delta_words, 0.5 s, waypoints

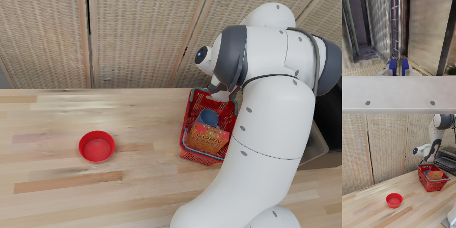R 491 677 669, 86 50 13, -49 87 -8, 9. Camera 806, 20 81 55, 97 -24 0

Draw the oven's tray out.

R left 19 up 1 near 4 tipaway 0 close 9
